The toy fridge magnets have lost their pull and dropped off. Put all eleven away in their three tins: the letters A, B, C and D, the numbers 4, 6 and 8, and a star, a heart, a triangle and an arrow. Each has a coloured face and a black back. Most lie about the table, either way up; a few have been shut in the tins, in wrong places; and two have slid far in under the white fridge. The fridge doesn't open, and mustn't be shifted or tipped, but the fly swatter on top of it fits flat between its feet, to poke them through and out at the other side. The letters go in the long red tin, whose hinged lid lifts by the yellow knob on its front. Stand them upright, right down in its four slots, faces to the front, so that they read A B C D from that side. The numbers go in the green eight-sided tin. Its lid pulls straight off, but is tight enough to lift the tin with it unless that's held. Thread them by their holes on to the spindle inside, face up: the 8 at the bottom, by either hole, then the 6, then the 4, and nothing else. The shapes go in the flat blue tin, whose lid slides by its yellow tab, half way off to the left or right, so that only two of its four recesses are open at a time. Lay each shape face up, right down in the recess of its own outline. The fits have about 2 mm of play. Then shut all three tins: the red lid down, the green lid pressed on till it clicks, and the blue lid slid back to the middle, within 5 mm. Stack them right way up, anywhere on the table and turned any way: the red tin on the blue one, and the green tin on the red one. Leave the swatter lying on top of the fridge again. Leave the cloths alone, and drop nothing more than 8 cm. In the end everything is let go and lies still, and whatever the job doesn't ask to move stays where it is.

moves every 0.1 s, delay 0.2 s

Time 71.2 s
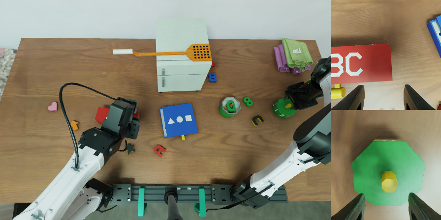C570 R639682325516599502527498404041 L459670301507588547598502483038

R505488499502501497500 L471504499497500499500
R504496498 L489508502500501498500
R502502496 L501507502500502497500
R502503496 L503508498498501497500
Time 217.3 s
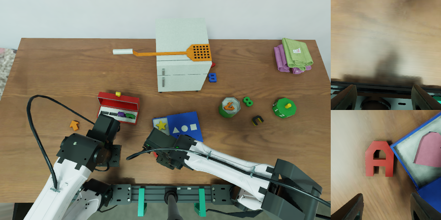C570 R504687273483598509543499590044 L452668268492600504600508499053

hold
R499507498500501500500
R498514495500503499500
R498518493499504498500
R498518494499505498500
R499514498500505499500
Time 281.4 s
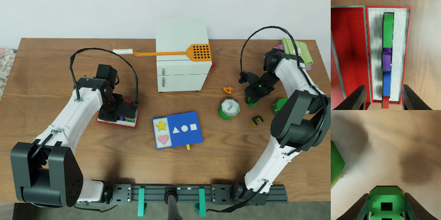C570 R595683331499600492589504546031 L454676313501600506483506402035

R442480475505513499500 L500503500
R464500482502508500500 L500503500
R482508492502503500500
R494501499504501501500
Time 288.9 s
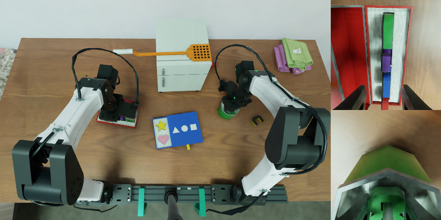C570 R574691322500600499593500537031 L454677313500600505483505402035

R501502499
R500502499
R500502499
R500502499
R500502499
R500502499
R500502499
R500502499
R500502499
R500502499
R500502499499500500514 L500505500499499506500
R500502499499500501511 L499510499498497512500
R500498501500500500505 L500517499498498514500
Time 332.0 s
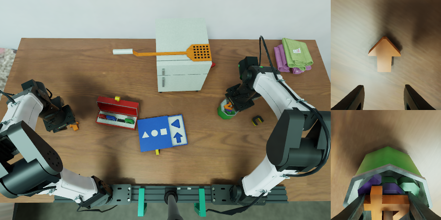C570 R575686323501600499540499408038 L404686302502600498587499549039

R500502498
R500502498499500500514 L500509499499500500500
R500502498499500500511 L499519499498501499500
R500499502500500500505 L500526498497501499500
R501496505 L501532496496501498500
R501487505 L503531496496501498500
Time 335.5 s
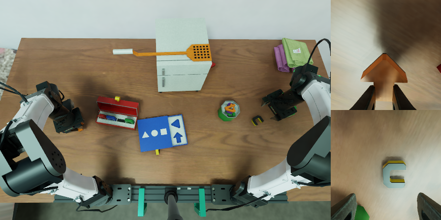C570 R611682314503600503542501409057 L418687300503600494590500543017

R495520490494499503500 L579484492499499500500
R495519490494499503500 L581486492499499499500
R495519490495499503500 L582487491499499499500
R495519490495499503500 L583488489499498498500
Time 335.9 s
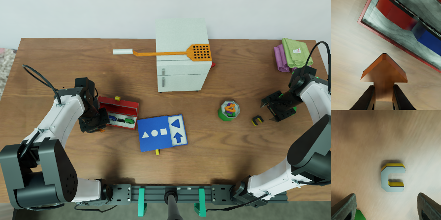C570 R611683314503600503542501409057 L445683298501599490594502534017

R495516492495499503500 L583487490499498498500
R497509496497499502500 L584486493499498497500
R498503498 L586487496499499497500
L586489494498499497500
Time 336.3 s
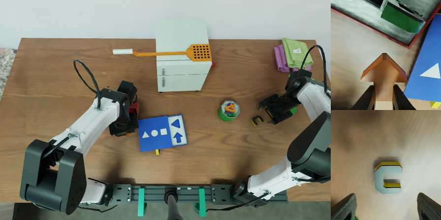C570 R610687312500600498543498410057 L472681293500599486597503525017

L586493493497500497500
L586497492497501496500
L580503492497501496500
L573507491497502497500
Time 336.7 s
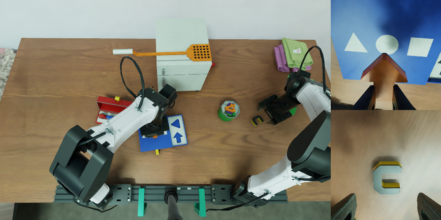C570 R610688312500600498543498410057 L503682290501598482599502517017

L547510494
L526511497500499498500
L512504501501498498500
L508499501
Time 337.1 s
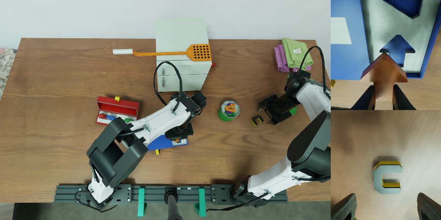C570 R610688312500600498543498410057 L516687288501598479599502514017

L505498499
L506497499
L506497499
L506497499
L506497499
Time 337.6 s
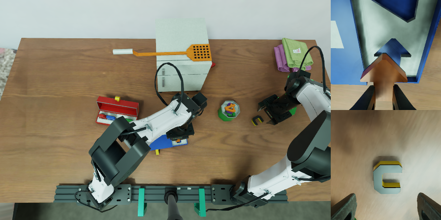C570 R610688312500600498543498410057 L516688288501598480599502514017

L505497500
L505497501
L503497501
L502498501
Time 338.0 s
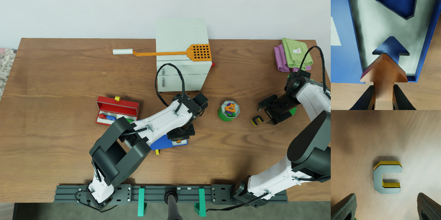C570 R610688312500600498543498410057 L517687288501598480599502515017

hold
hold
hold
hold
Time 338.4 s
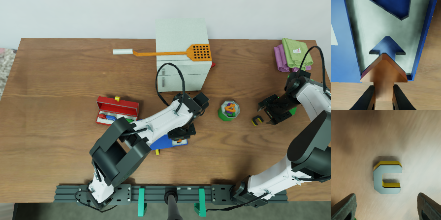C570 R610688312500600498543498410057 L518687288502598480599501515017

L501506499499500499500
L502512498498499497500
L501515497498499498500
L495517495497499501500
L491515493497500503500
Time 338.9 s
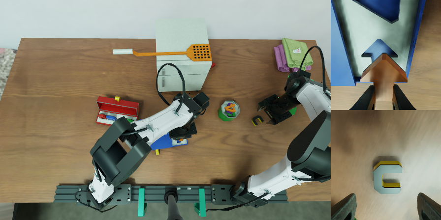C570 R610688312500600498543498410057 L520688289507598481599496515017

L491511494497500503500
L491508494497500502500
L491507494498500502500
L491508494498500502500
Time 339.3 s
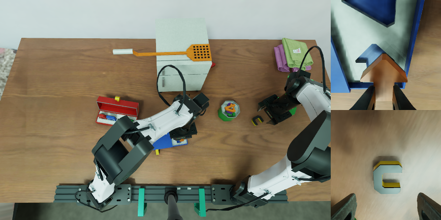C570 R610688312500600498543498410057 L520690289506598481599497515017

L491507494498500503500
L493504497
L496502499
L497502499
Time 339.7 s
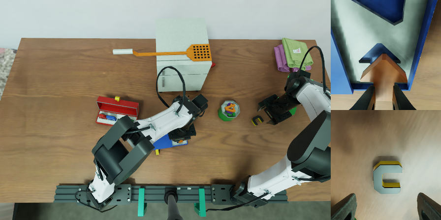C570 R610688312500600498543498410057 L519691288505598479599498515017

L498502499
L498501500
hold
hold
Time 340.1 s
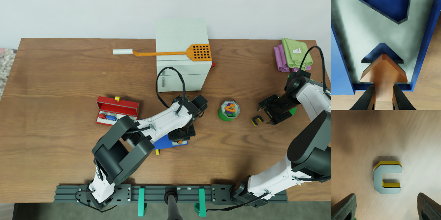C570 R610688312500600498543498410057 L518692287504598479599499516017

hold
L500501501
L500502500
L500503500
L499504499499500501500
L500504500
L500504500
L501502501
hold
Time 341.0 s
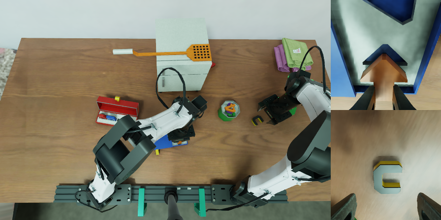C570 R610687312500600498543498410057 L518693287503597478599500516017

L501501502
L500501503
L500501505500500499500
L499500507501500498500
L499500509
L498500509
L498500507
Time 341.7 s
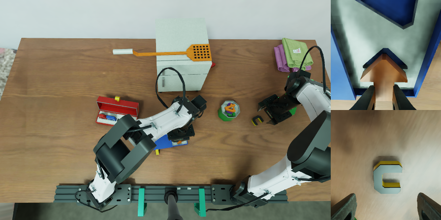C570 R610687312500600498543498410057 L518693288504598478599499516017

L499500507501501498500
L500500506
L499500506
L498501504
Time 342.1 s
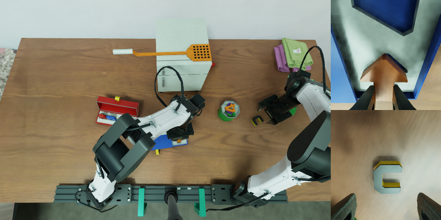C570 R610687312500600498543498410057 L518693289506597478599498515017

L498502504
L498502505
L498503505
L498503505
L498503505
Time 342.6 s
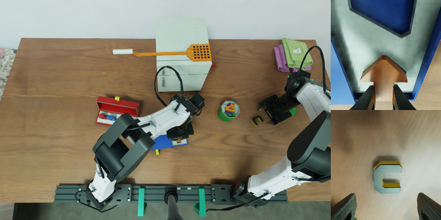C570 R610687312500600498543498410057 L518694289506597477599497515017

L498502505
L498502505
L498502505
L498502504
L498502504
L498502504
L498502503
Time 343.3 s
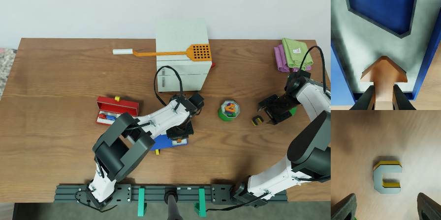C570 R610687312500600498543498410057 L518694289507597477599496515017

L498501502501500502515
L499501502501500502515
L499500500500500502509
L501498499
L501498499
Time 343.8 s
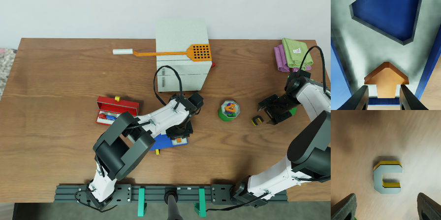C570 R610687312500600498543498410057 L517695290506597478599497515031

L501498499
L501498499
L502498500
L502498500
L502498500
L502498500
L502498501
L501498501
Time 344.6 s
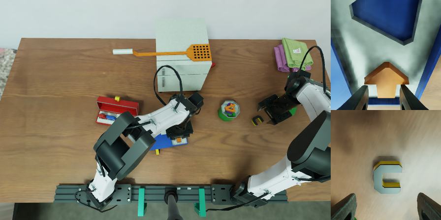C570 R610687312500600498543498410057 L517695290506597478599498515031

L501498502
L501498501
L501498501
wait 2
R502510499500501500500 L502489502501499499500
R503520497499501501500 L503479503502499498500
R502528497 L504466502502499497500
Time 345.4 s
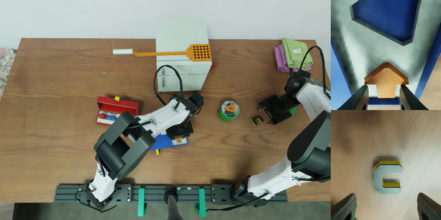C570 R610688312500600498543498410057 L517694291505598478599498515031

R501533497497501501500 L504455500501499496500
R500533497497501502500 L505454499501499495500
R500530497497500502500 L506459500501499495500
R500521498 L504473498500499496500
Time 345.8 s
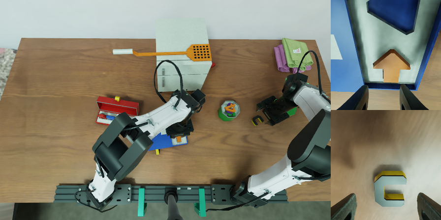C570 R610695312501600500543500410057 L517684291503598478599501515031

R499515497497500502500 L504483498500499496500
R499513496497500502500 L504487497500499496500
R499513497497500502500 L504487497500499496500
R499513497497500502500 L504487497500499496500
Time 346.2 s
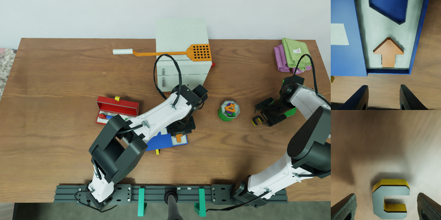C570 R610696313501600500543500410057 L517682291502598479599501515031

R499513497497500502500 L504487497500499496500
R499510497 L504489498500500496500
R500505499 L504492498500500497500
R500502499 L502496498
L501499497
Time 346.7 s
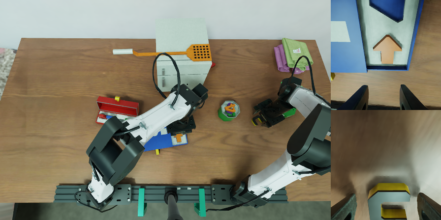C570 R610699312500600498543498410057 L517679292504598480599499516031

L501500498
L501500498
hold
hold
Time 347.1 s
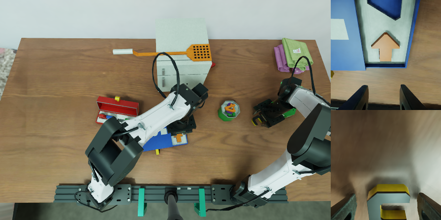C570 R610699312499600498543498410057 L517679291505598479599498516031

R500501500500500500471 L492491497506495491505
R500500500500500500471 L485482496511489483505
R501498501501500499486 L472467491518483474500
R502496503501500499494 L465462491521479468500
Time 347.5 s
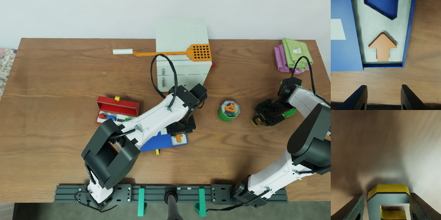C570 R610699312499600498543499410035 L516674291521597491596481519035

R501487503501500499494 L460463489522479466500
R500478504501500499494 L461467488522481465500
R483461503503500504504 L466476490520485469500
R469444506507500507500 L472483493517488473500
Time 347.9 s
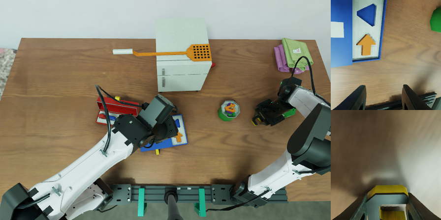C570 R609698309497600494543496410035 L505656289560573532571433521035

R452433508511501510500 L488502499508493485500
R439432511512501513500 L501518504500496495500
R428444507508501516500 L505524504496498501500
R422455503504502519500 L501525502494498504500
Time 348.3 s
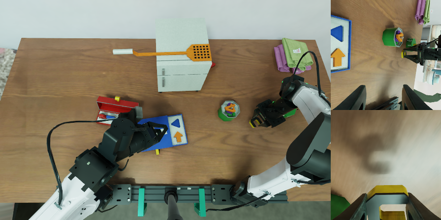C570 R597684307487599495544501410035 L502648289572551548552415513035

R416465500501502521500 L498521500495499504500
R413469498500502522500 L498518501497499503500
R410472494498502523500 L498517501497499503500
R408474488495503524500 L498518501497499504500
